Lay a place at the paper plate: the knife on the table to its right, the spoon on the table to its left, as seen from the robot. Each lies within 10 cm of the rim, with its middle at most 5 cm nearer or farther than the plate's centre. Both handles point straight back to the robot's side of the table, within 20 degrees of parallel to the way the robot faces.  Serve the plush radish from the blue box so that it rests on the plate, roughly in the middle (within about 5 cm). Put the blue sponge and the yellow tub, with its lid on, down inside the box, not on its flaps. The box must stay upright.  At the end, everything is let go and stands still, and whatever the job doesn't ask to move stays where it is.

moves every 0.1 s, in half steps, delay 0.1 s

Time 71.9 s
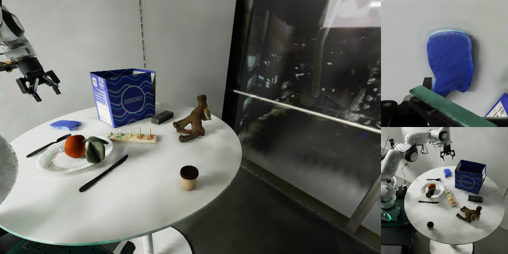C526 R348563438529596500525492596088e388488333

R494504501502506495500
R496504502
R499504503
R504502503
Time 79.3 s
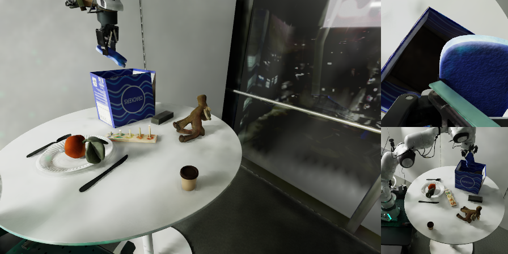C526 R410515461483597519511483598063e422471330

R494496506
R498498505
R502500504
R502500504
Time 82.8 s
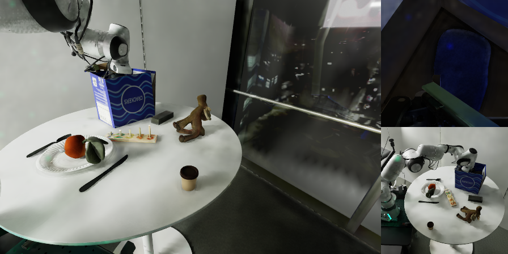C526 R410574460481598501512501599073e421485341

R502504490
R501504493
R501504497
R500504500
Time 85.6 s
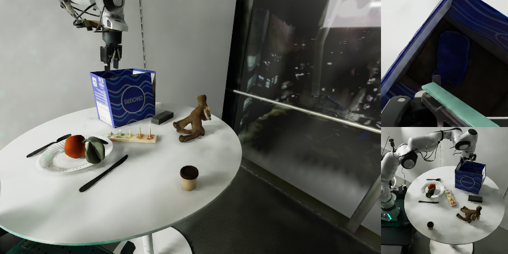C526 R414532455482598507510495599073e423472330

R623492344501506502500
R620500337502506504500
R613502334504504503500
R610500336505504502500
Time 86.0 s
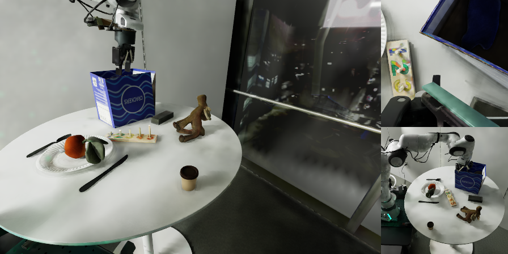C526 R433533436481598504513499599073e428460315

R609500338507504501500
R608498341507504501500
R607498344507504501500
R607498348507504501500
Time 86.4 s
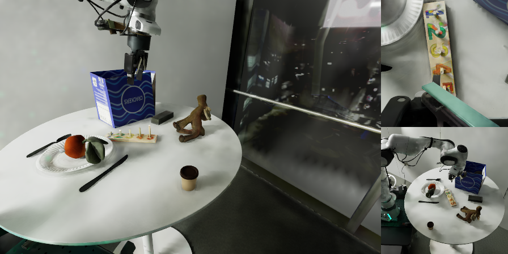C526 R451537414480598502514501599073e431453298

R609500352508504498500
R609502356508504498500
R609506359508504498500
R608508361508504498500
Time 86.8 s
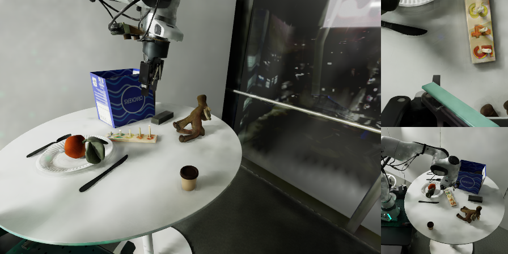C526 R469540391479598501515502599073e432450285

R610512365508504498500
R609516368508504498500
R611520371507506496500
R612524373507506496500
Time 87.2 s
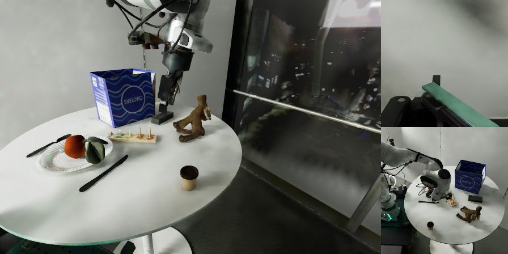C526 R486546370478598500517503599073e433449275

R608526379507504496500
R606528383506504494500
R587520408506504494500
R572514430506502494500
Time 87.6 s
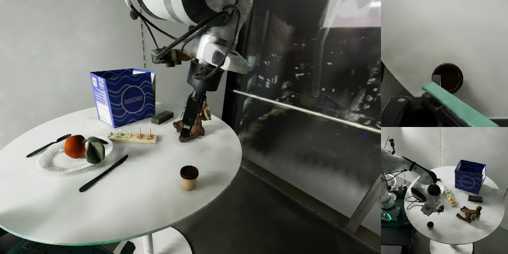C526 R502553350477597500519504598073e434450271

R547500464506502494500
R532492488505502493500
R523488501505502493500
R521486505503502494500
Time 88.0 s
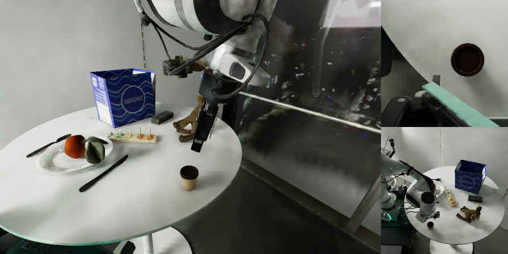C526 R507555342477597502519503598073e434450270

R518486504503502494500
R518486504503502494500
R517486502503502494500
R512486501
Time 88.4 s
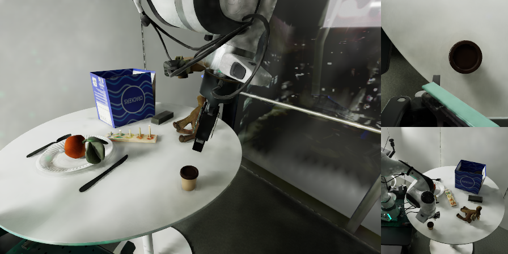C526 R508555343478598502519502598073e434450270

R507486501
R503488501
R500492500
hold
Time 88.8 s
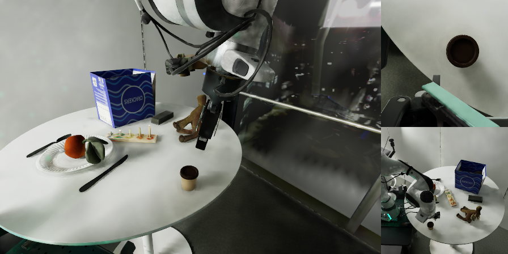C526 R510554343480598504520500598073e434450270

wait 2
R497502499
R497502499
R497502499
R497502499
R497502499
R497502499
R497502499
R491524500
R487548500
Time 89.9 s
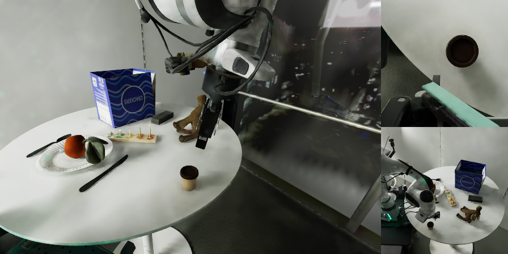C526 R509553343480598504520500598073e434450270

R478588501
R475622504
R472632508
R473632512
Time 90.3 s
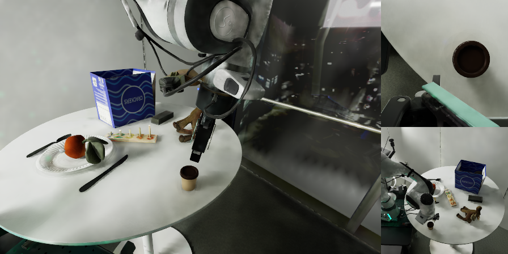C526 R506564342480598502520502598073e435450272

R481604515
R488578515
R497546515506498499500
R502524517506498499500
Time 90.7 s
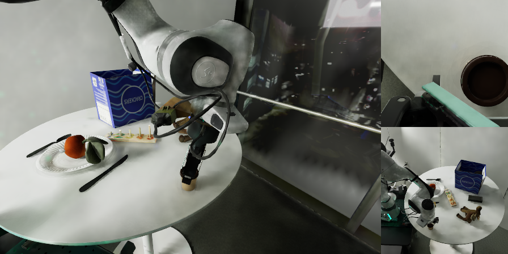C526 R502580341480598500520504598073e437450278

R502510517506498499500
R502506517509498500500
R504504516509498500500
R504506516509498500500
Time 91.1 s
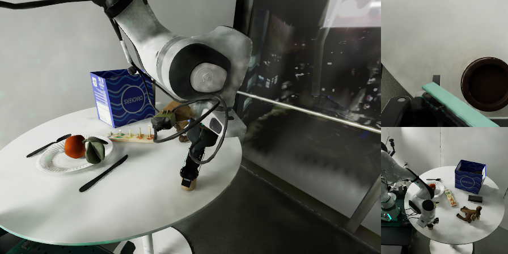C526 R502581342480598501520504598073e438450280

R503506510504500500460
R503506505502500499460
R501504502502500499460
R500502500500500500460
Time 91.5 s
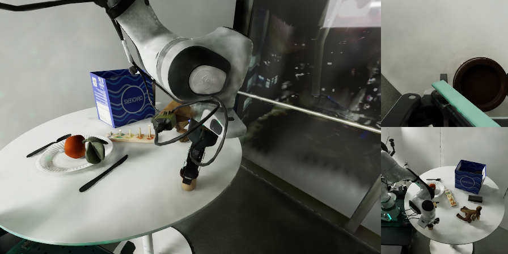C526 R503582344480598503520501598055e438450280

R499500498500500500460
R499500498500500500460
R505472497500500500460
R509444495
